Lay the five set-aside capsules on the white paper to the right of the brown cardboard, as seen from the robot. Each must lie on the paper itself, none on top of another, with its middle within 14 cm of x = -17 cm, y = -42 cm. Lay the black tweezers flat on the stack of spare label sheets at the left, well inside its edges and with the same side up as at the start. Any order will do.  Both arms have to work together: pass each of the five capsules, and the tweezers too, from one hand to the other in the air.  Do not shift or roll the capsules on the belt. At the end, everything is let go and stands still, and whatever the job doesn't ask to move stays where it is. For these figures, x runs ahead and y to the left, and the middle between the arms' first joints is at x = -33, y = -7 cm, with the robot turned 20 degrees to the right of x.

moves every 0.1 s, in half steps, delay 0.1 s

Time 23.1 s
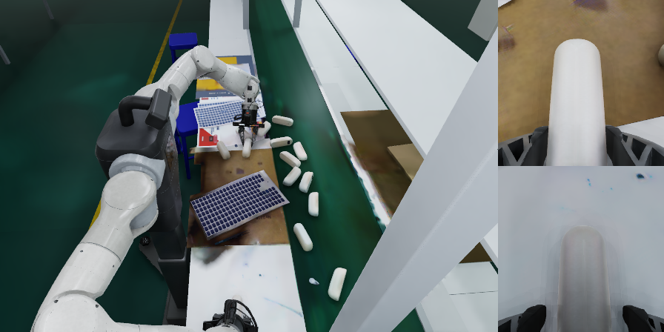C546 R490743331507580560599500489052e420648294 L500744524492580440401500514034e451643530

R501472492 L500472500
R501474492 L498474500
R501474492498500500531 L500474500
R501472492498500500531 L498474500
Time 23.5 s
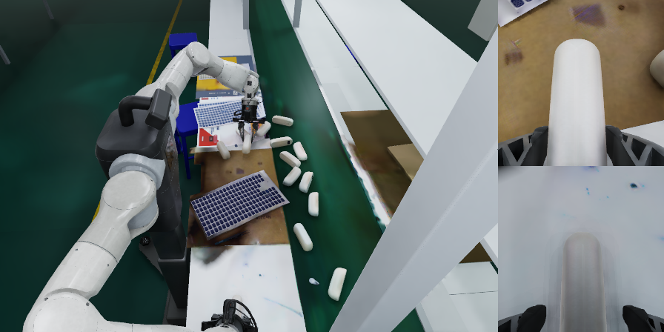C546 R490739329507580560599500489058e418648294 L500739524492580440401500514034e447641531

R501474492500500498518 L500474500e479500506
R502486496 L500486500
R500496500 L502494498
hold
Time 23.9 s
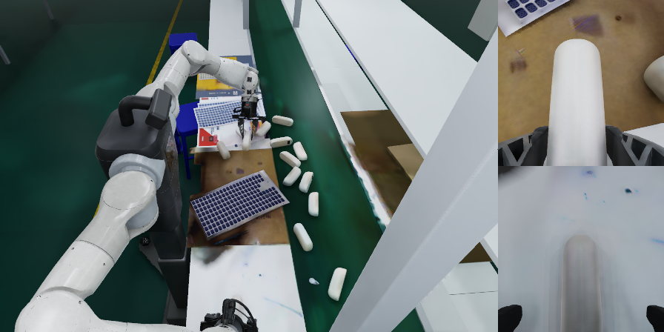C546 R490735328507580560599499489082e415648295 L500735524492580440401500514034e444641532

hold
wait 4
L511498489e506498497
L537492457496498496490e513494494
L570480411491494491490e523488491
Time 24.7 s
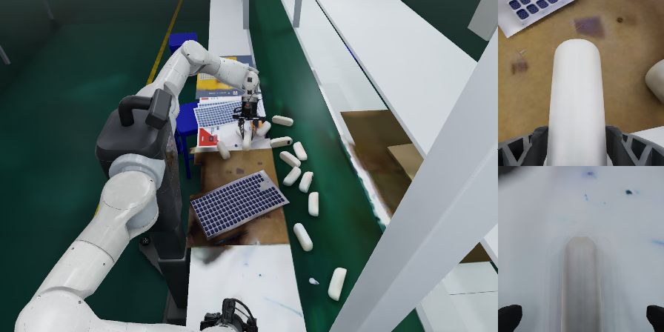C546 R490735328507580560599499489082e415648295 L503734520493579439401501513034e446640532

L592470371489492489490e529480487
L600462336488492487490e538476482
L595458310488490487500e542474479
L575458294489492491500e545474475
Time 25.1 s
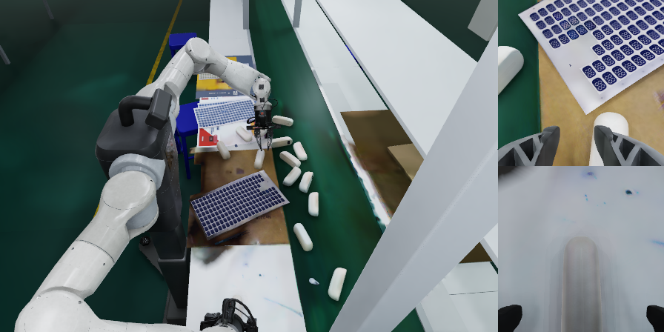C546 R490735328507580560599499489082e415648295 L524728489506575434401511503024e452636529

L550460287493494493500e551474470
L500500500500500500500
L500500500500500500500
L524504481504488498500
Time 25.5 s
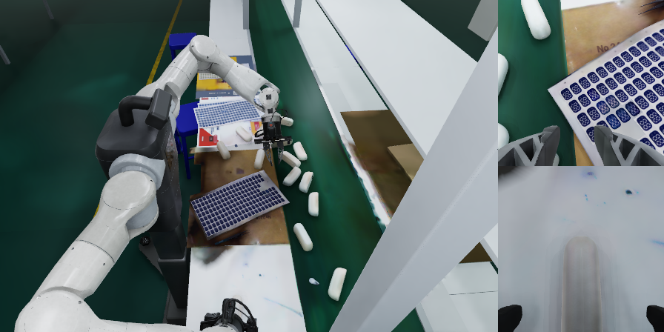C546 R490735328507580560599499489082e415648295 L529724472510573432401513500024e457634526

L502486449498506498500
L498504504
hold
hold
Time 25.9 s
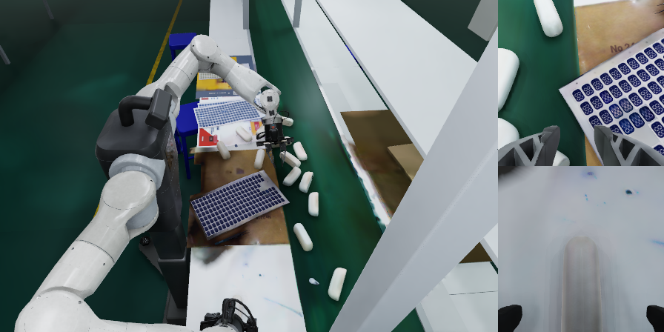C546 R490735328507580560599499489082e415648295 L531723467511573433401514499024e458633525

hold
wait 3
L500494498500500500540
L500490498500500500540
L500492500500500500537
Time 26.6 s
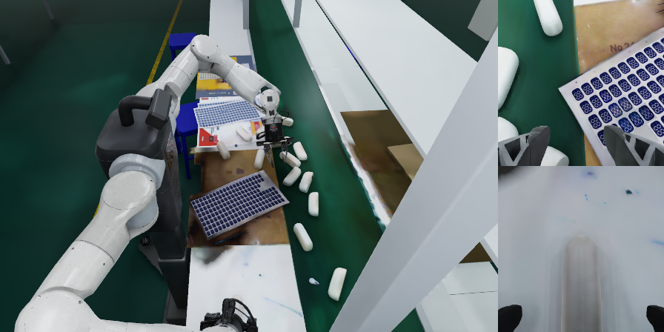C546 R490735328507580560599499489082e415648295 L531722467511573433401514499056e458633525

L500496500500498500518
L500498500500498500507
hold
hold
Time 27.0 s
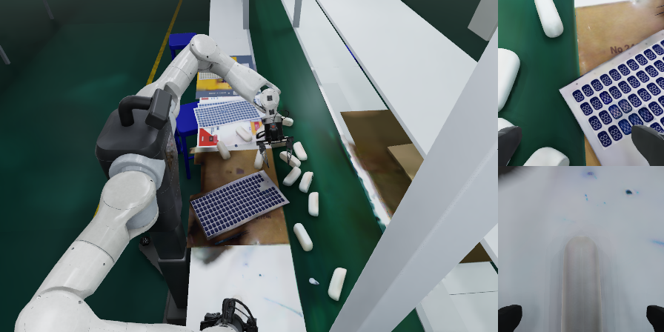C546 R490735328507580560599499489082e415648295 L531722467511573433401514499074e457633526

hold
L499504510498500500500e502502500
L494516535498502504500e506506499
L486532572499506510500e512512497
L480542605501508512500e517518494
L471548630505510509500e517520494
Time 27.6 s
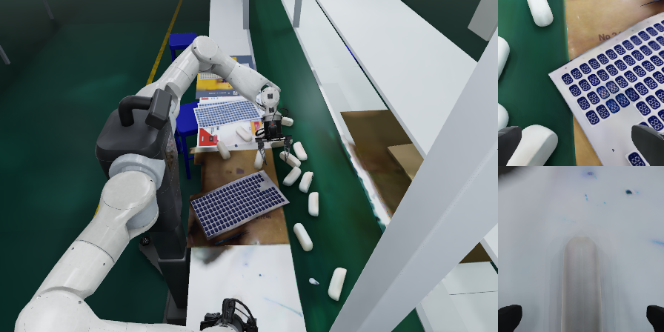C546 R490735328507580560599499489082e415648295 L528727480504572431400508503074e459635525

L462544643509514509500e517520494
L454538646515516508500e517522494
L457528634517516504500e513518494
L462520609514514502500e511516495
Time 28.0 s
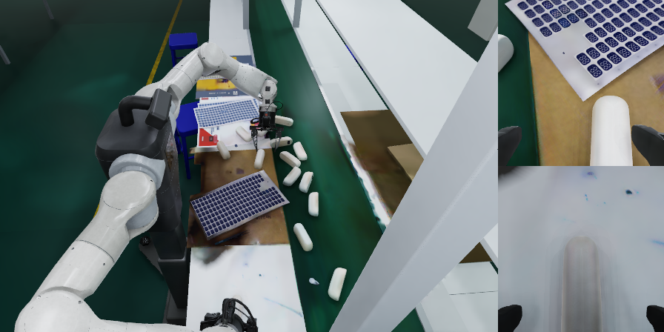C546 R490735328507580560599499489082e415648295 L518735508491577437401502516074e462639524

L476512569510508503500e508510497
L491504527504504502500e504504498
L500500504
hold
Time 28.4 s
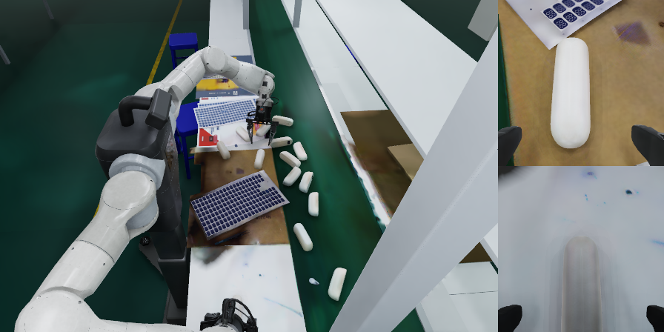C546 R490735328507580560599499489082e415648295 L515736517488580441402500520074e463640524

hold
hold
L502502496500500500482
L503504494500500500482
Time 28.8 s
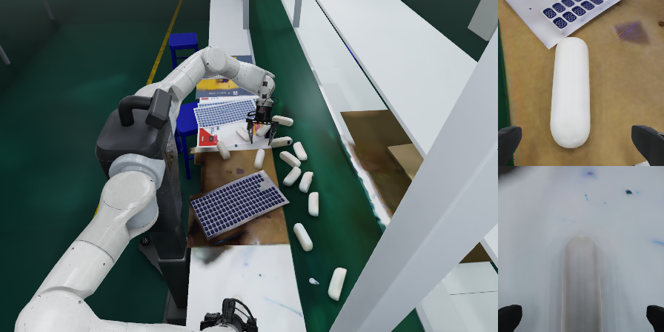C546 R490735328507580560599499489082e415648295 L515736517488580441402500520070e464640524

L501506492500500500490
L501506492
L501506492
L501506492
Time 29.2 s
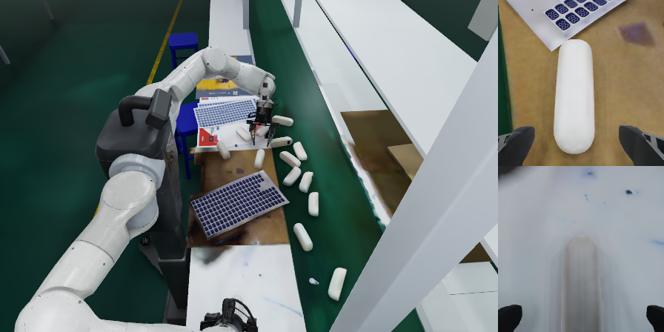C546 R490735328507580560599499489082e415648295 L516737515489580441402501520057e464640523

L499506492
L499506492
L499508494
L500506496
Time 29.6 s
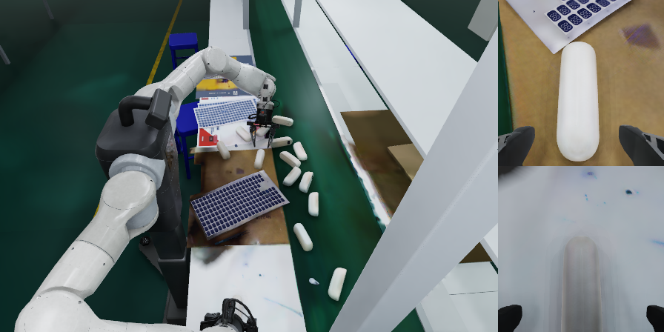C546 R490735328507580560599499489082e415648295 L516738513489580441402501520057e464640523

hold
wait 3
L497508494
L497516488
L495514489
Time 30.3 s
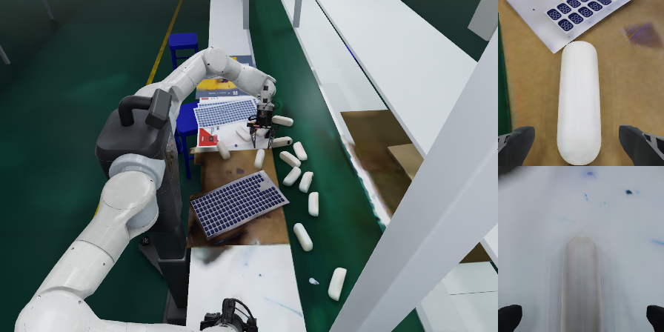C546 R490735328507580560599499489082e415648295 L516740512489580441402501520057e465641523

L497510492
L499508494
L497508494
L497508494
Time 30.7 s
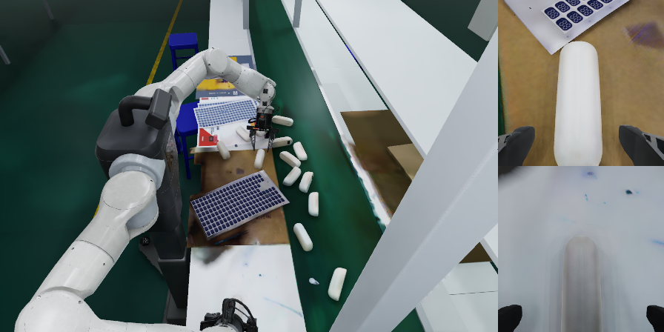C546 R490735328507580560599499489082e415648295 L515742511488580441402500520057e465641522

L497510494
L497510494
L497510494
L497512490500500500490e494510505
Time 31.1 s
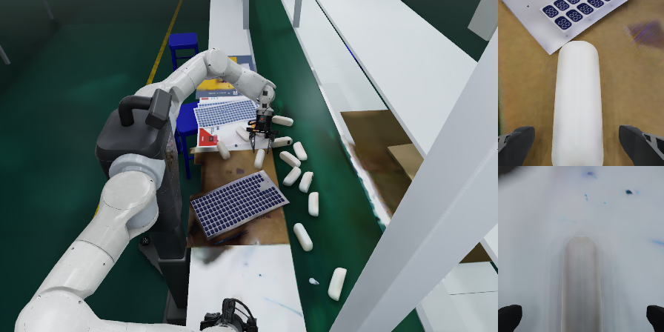C546 R490735328507580560599499489082e415648295 L515744509489580441402500520057e465642522

L497516488500500500490e494510505
L498514486500500500494
L499514488
L499508492500500500476
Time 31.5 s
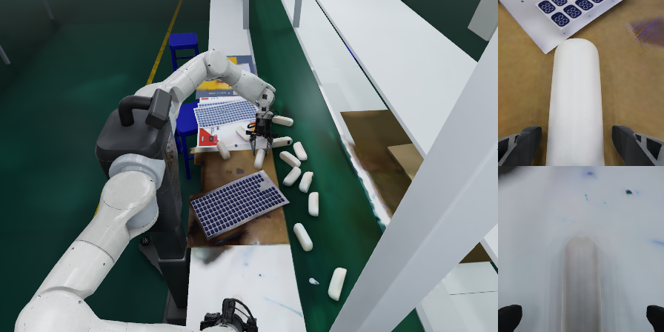C546 R490735328507580560599499489082e415648295 L515747507488580441402500520047e465643523

L498502498500500500476
L500496500500500500486
L500492502500500500490
L500480502500500500490
